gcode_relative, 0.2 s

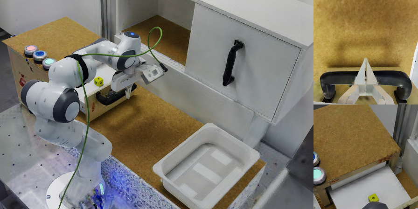R 328 79 161, -3 3 -100, -100 0 3, 0. Camera -614 -856 1267, 59 47 -66, 66 -75 6

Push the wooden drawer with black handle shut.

G91 G1 X-0.1 Y13.5 Z-11.7 A-0.1 B0.0 C0.2 S0.0
